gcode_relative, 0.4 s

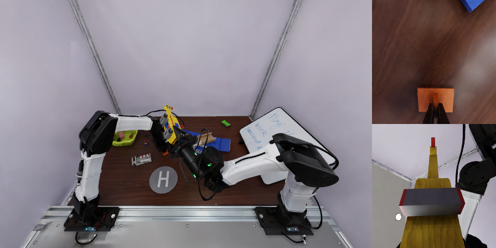R 200 56 311, 76 56 32, -7 56 -83, 44. L 344 145 22, 8 -11 -99, -86 -51 -1, 5. Camera -171 0 651, 78 1 -63, 0 -100 -1

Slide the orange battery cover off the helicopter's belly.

T1 G91 G1 X0.0 Y0.0 Z0.0 A0.0 B0.0 C0.0 S0.0
T2 G91 G1 X-0.5 Y1.2 Z-0.5 A-0.2 B0.2 C0.2 S23.9
